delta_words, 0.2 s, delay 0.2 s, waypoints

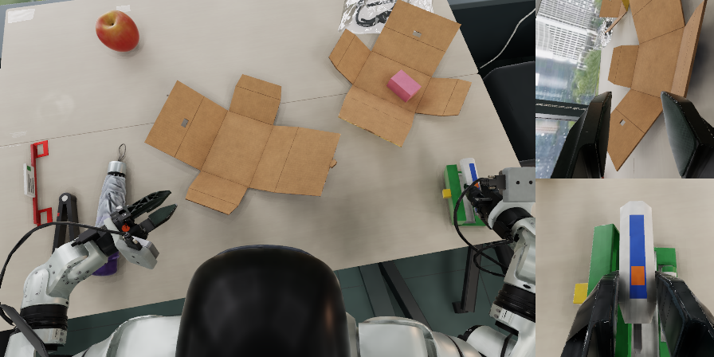R 403 599 176, 0 69 73, 100 -1 1, 24. L -180 565 140, 76 21 62, 6 92 -38, 35. Camera 671, 0 95 31, 100 0 0

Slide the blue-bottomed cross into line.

R right 13 down 27 near 13 cw 2 tipright 1 close 13 L right 13 down 25 near 5 tipaway 1 ccw 5 tipleft 10 close 1
